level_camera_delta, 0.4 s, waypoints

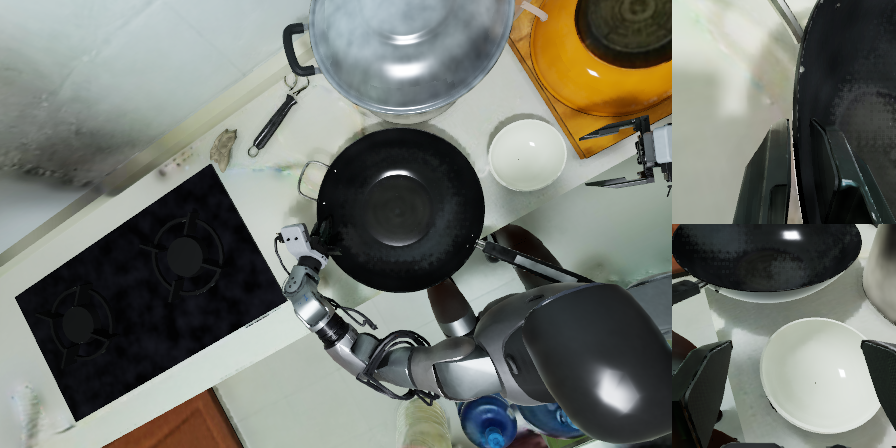R 305 669 97, -90 41 -12, -13 0 99, 70. L -170 777 -6, 17 59 79, 91 -40 9, 11. Camera 845, -19 98 -2, 98 19 0

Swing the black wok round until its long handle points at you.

R503502501499502499501 L434495389501445502489
